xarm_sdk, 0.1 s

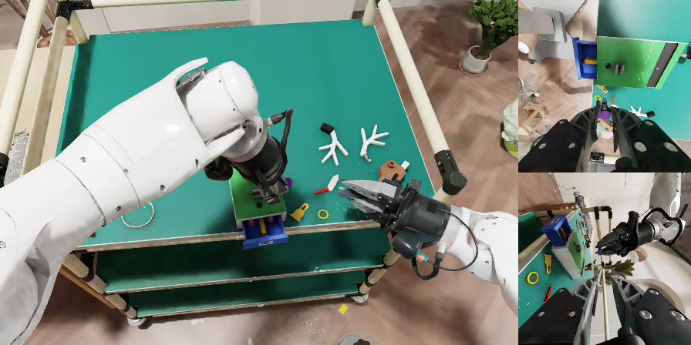R 500 -176 128, 49 87 3, 6 -6 100, 22. L 523 -70 126, 4 -41 -91, 99 16 -2, 17. Camera 179 6 746, 51 -5 -86, -9 -100 1
right.set_servo_cartesian([500.2, -175.8, 127.5, 88.5, -4.9, 150.6])
right.set_gripper_position(216)
left.set_servo_cartesian([523.2, -70.2, 125.7, -178.5, 24.2, 99.8])
left.set_gripper_position(171)

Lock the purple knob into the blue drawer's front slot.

right.set_servo_cartesian([506.9, -170.9, 128.3, 88.5, -4.9, 150.8])
right.set_gripper_position(209)
left.set_servo_cartesian([524.3, -88.1, 129.3, -178.5, 24.2, 101.4])
left.set_gripper_position(0)
